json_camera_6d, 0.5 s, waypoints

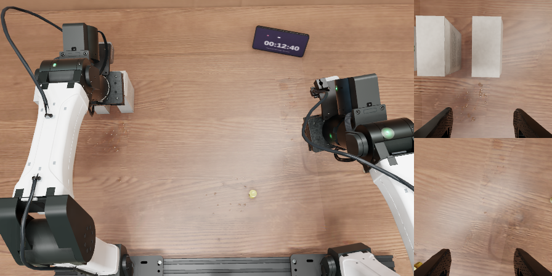R 235 -26 750, -10 -12 99, 97 -23 7, 49. L -225 -104 807, 0 -3 100, 100 -4 0, 49. Camera 905, -1 -32 -95
{"right": {"position": [0.235, -0.026, 0.750], "rotation": [-0.221, -0.965, -0.141, 0.970, -0.233, 0.072], "gripper": 0.049}, "left": {"position": [-0.225, -0.104, 0.807], "rotation": [-0.039, -0.999, -0.032, 0.999, -0.040, 0.002], "gripper": 0.049}}

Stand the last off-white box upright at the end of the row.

{"right": {"position": [0.235, -0.026, 0.750], "rotation": [-0.221, -0.965, -0.142, 0.970, -0.233, 0.072], "gripper": 0.049}, "left": {"position": [-0.220, -0.044, 0.768], "rotation": [-0.040, -0.999, -0.028, 0.999, -0.040, 0.000], "gripper": 0.049}}
